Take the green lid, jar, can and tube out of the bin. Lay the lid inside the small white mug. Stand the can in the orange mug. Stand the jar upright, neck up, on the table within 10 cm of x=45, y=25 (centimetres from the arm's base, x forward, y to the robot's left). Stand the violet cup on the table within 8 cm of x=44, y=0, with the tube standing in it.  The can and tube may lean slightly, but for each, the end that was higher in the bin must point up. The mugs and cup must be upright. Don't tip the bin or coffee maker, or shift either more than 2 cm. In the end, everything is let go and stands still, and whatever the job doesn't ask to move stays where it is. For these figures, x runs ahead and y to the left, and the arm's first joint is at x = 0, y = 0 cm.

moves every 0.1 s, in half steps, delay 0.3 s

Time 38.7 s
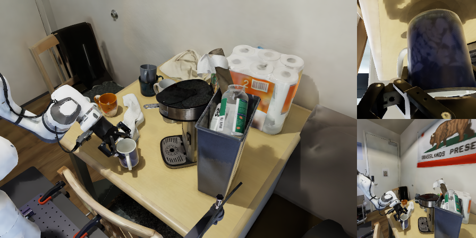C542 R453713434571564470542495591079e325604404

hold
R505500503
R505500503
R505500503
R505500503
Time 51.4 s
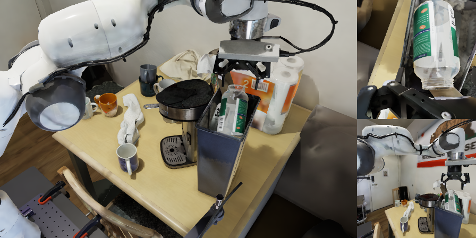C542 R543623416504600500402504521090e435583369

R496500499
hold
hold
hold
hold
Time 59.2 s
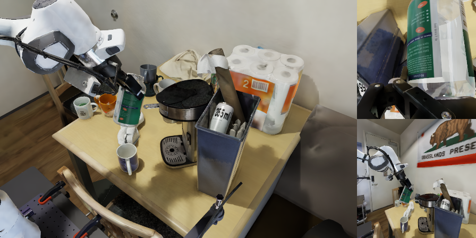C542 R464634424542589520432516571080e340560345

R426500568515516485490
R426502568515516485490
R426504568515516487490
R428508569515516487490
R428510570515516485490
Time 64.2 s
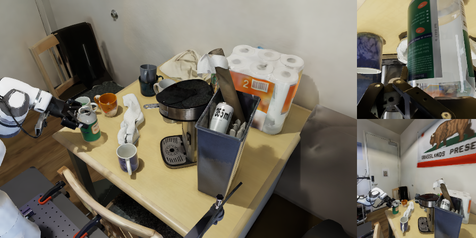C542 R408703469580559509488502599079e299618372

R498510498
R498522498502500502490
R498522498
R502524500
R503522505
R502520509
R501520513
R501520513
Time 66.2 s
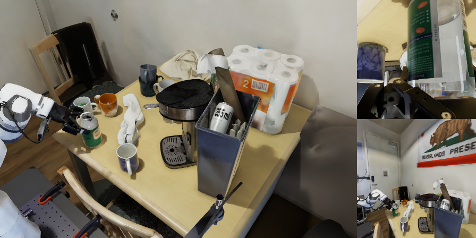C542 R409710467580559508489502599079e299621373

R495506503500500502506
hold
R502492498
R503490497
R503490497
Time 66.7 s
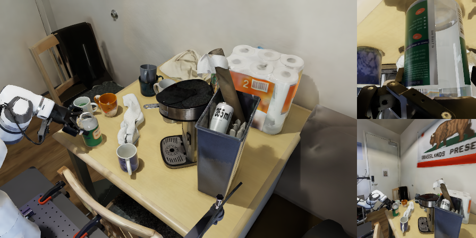C542 R408712469580560509488501599089e299621374

R501492496
R501492496
R501494496
R499496494
R499498494
R497500495
R497500495
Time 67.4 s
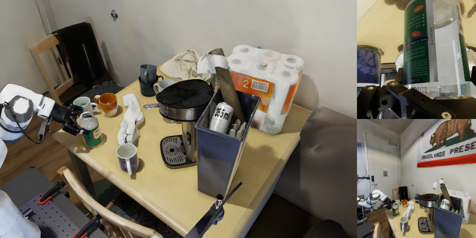C542 R408711469580560509488500599089e299621375

R497500497
R497498497
R497498497
hold
hold
hold
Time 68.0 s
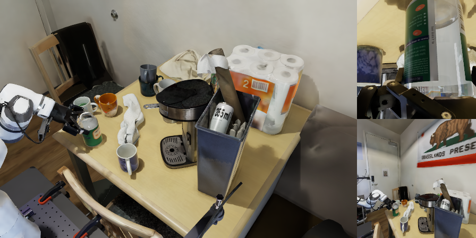C542 R408711469580560508489501599089e299621375

hold
hold
hold
hold
hold
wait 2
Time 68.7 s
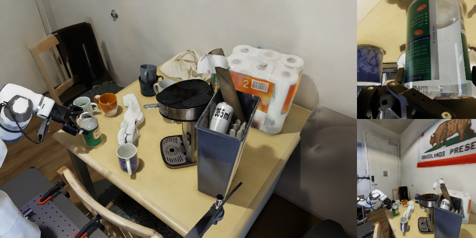C542 R408711468580560508488502599089e299620373

R484488501
R468476497
R448462495
R434456492
R438444485502498502500
R447436481502496502500
R483430474501492506500
R513428470498490510500
R540430466496486511500
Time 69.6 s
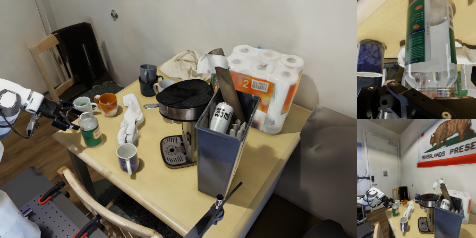C542 R399703468580560509487502599089e298617366

R554434468495484513500
R560438470495480515500
R557442471494480517500
R555442471496478518495
R553444472496478518495
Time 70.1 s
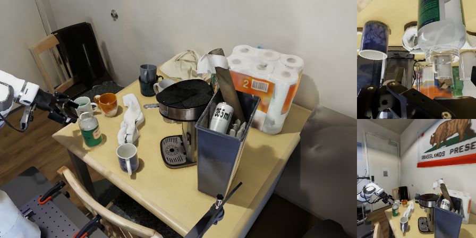C542 R403688463577562513480504598089e299606357

R552446474497478516494
R552446474497478516500
R554446477499478516500
R556444477499476514500
R558444480499476514500
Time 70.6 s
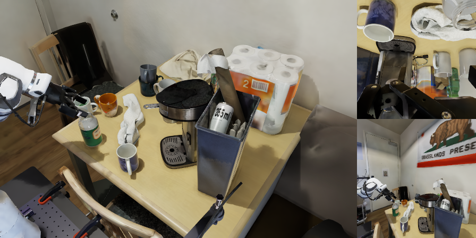C542 R415676456570569518470506595084e308589356

R559444480499478514500
R563444483499478512500
R565442483499478512500
R566440486500478510500
R568438486502478509500
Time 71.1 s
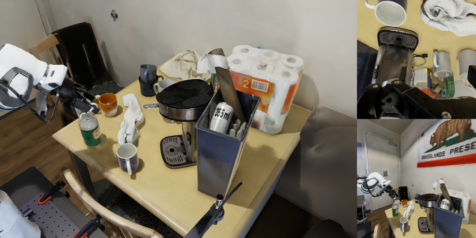C542 R427666450561576523458506591083e320574352

R571438484502478509494
R571436484500478508494
R573434485500480508494
R574430487500480508500
R576424490500480508500
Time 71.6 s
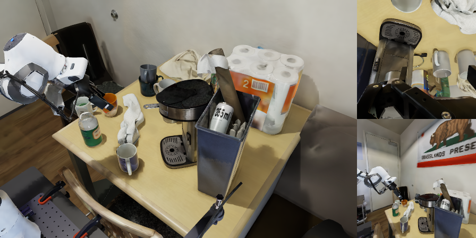C542 R440658443550582528447505584079e334564347

R576422490500480508500
R578420490498482508500
R580420490498482508500
R582420489500482508500
R584420489500480508500
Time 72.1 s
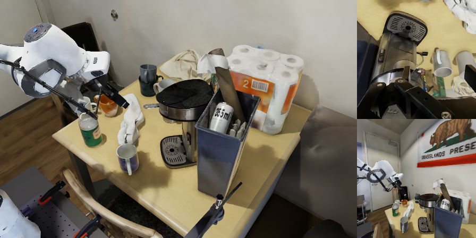C542 R453650437541586531437502577076e345558343

R586424488500480508495
R590426489500480508495
R592428489500480508495
R597430488498480508500
R599434486498480508500
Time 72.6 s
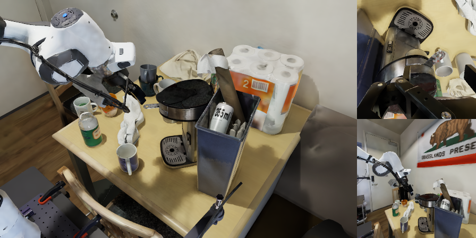C542 R467642431530590532428500569073e354555343

R603436487498482508500
R608440484498482508500
R610442483498482508500
R614446481498482508500
R614448481498482508500
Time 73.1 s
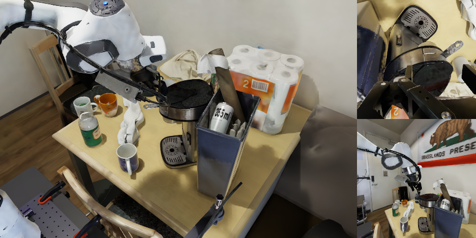C542 R481636426518593533420495559070e368553345

R616452482498482508495
R618456482499482506495
R618460484499482506495
R618462484499482506500
R620464485499480506500
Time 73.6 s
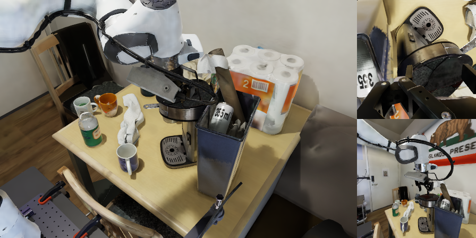C542 R497633421507595531414490550067e384553351

R620466485499480506500
R622470483499482506500
R622474485499482506500
R617474486499484506500
R608474490499486504500
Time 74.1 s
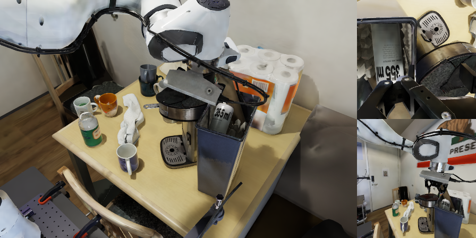C542 R514634416496596528409484539064e404559357

R595472494500488502500
R572468499502492498500
R558470504503494497500
R547472508503494495500
R541472509503496495500
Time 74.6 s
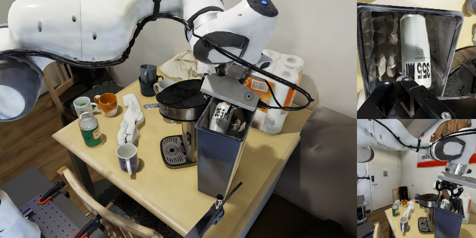C542 R529637412486596524407479531064e423570361

R537472508503496495500
R533472507505498495500
R527472508505498495500
R522472511505500495500
R518474510505500495500
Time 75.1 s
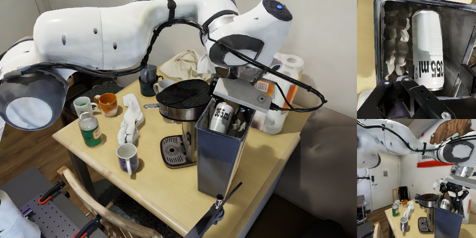C542 R534640413484596523407478528064e431577363

R516470510506500493500
R515464507506500493500
R515460505506500493500
R516458503506500493500
R516458503506502493500e496496501
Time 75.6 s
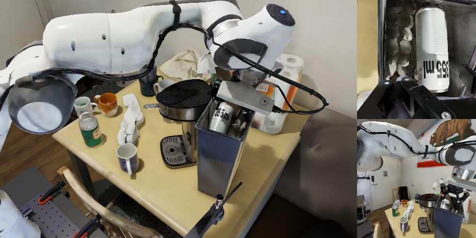C542 R536643414483596522407477527064e434580364

R514458503506502493500e496494501
R510462502506502493500
R503472505
R497484505
R495492505
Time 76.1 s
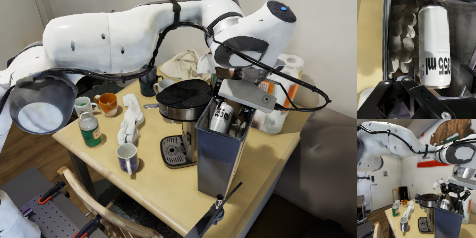C542 R538640414485596523406479527064e434580364

R493498503
R494502501
R494504499
R495504497
R495504497
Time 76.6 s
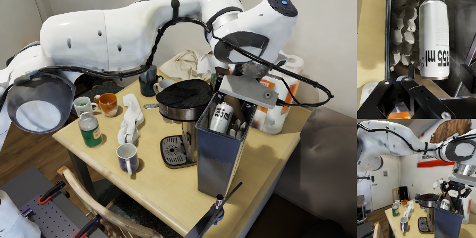C542 R538637415487596525406480527064e433580364

R494502499
hold
hold
hold
hold
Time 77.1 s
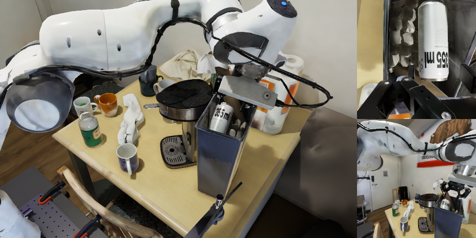C542 R538638415486596525406479527064e433579364

R505500503
R505502503
R506502501
R504516509502500500500
R502532519505500503500
R498546526505500503500
R500554531505500503500
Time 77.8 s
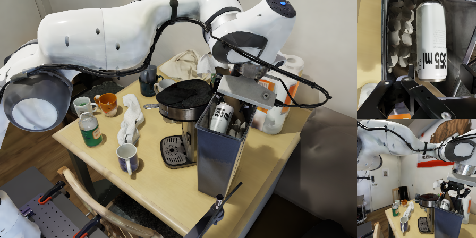C542 R537637415486596525406479527064e432579364

R499556533
R501552533
R503538525
R503532523
R504528521
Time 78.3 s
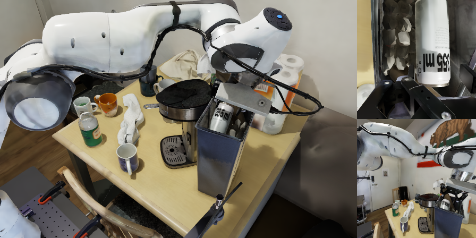C542 R536645418484595527406477527064e432579365

R504524519
R504524519
R506522518
R507520516
R507520516
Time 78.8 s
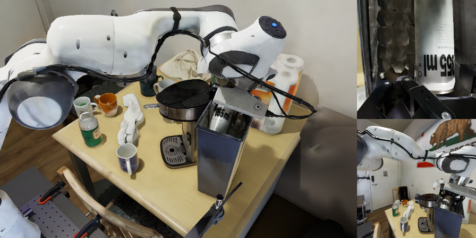C542 R535650422484595527406477527064e432579366

R507518516
R507514514
R508510512
R508508510
R506506509
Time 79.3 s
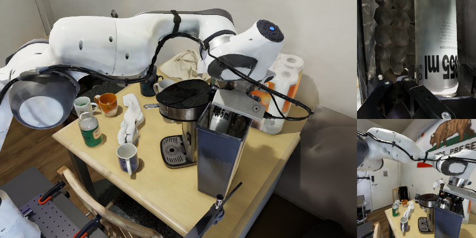C542 R535653423484595527406477526064e433580366

R506506509
R507506508
R505506507502500500494
R503506505502500500494
R501506504502500502492
R497506503
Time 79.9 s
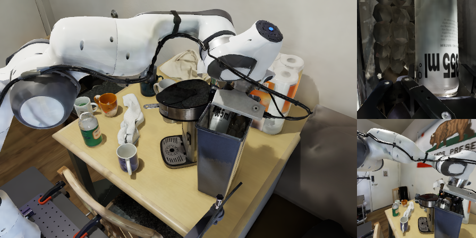C542 R535653424485595528406477526064e433580367

R500502498502500502460
R500502498500500502460
R500502498500500502460
R500502498500500502460
hold
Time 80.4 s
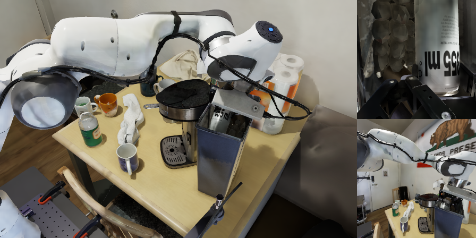C542 R535653425485595528406477526056e433580367

hold
hold
hold
hold
hold
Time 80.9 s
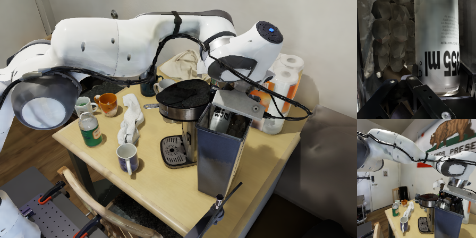C542 R536653425484594529406477526055e433580367

hold
hold
hold
hold
hold
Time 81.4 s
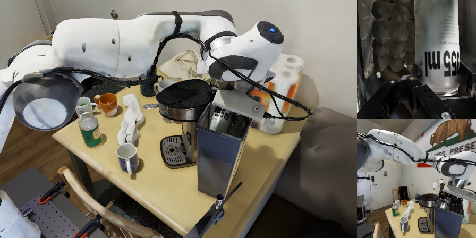C542 R536653425484594529406476526055e434581367

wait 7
R499486496
R501470494
R502452492
R504434491
R506416491
R506406491499502496490
R506396493498504491490
R505390497496504489490
R500382498495506487490
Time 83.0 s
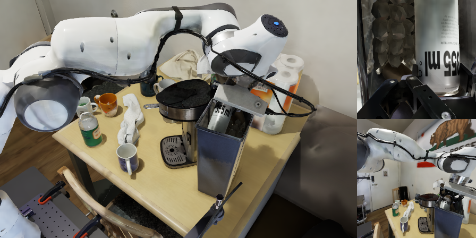C542 R535648424483594529407475526055e434581366

R496376499495506487490
R490372500493508486490
R485372501493508484490
R469386493494512482490
R450398483496516481490
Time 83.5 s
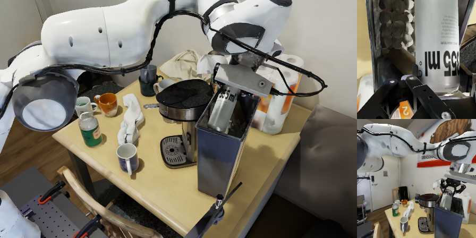C542 R537632424488595528407480530055e433580366

R426424472498518481490
R404448461500520480490
R384470457502522480490
R370484456504524482490
R357502459503526484490
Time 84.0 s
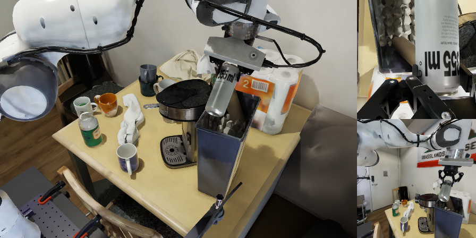C542 R534616424499596527408489539055e424572365

R354516465503526484490
R359518478504526482490
R363514489504526482490
R369512503504526482490
R375510512504526482490
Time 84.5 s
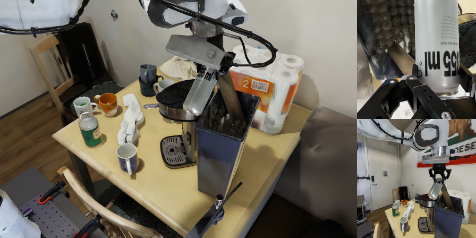C542 R519614421512596527415496552055e400557357

R385512523503524484490
R394514528503524484490
R405516535501524486490
R412516539501524486490
R417516544501522488490
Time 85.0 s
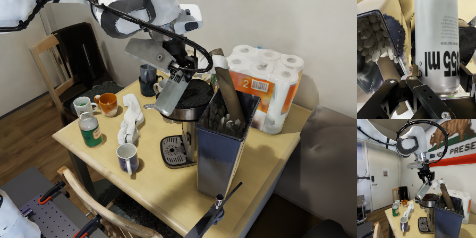C542 R499618426521594525424500565055e381553350

R421514545502522488490
R425512545502522488490
R427512546502522488490
R427512546503522486490
R428512548503522486490
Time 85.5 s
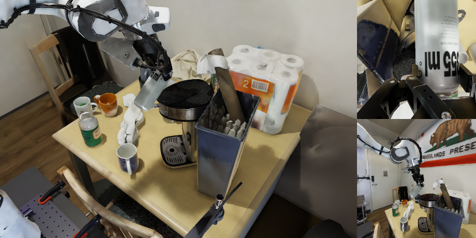C542 R485624437527594520434503575055e373552349

R431512547503522486490
R433512547503522486490
R437512546503524484490
R441512549503524484490
R444514550503524484490
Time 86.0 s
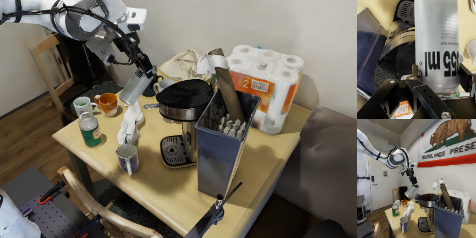C542 R471630449533593516445505583055e369553351

R450516553503522484490
R453520556505522485490
R455520560505522485490
R456518564505522485490
R457516569505522485490
